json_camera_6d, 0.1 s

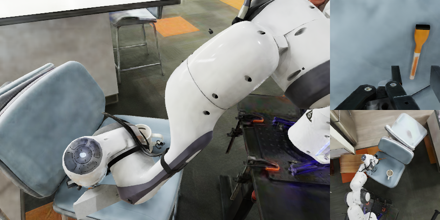R -234 222 720, -23 40 89, -89 28 -36, 36. Camera 750, 4 -74 -68
{"arm": {"position": [-0.234, 0.222, 0.720], "rotation": [0.387, 0.875, -0.292, -0.893, 0.275, -0.357], "gripper": 0.036}}

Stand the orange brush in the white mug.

{"arm": {"position": [-0.247, 0.240, 0.728], "rotation": [0.385, 0.887, -0.255, -0.888, 0.281, -0.364], "gripper": 0.036}}
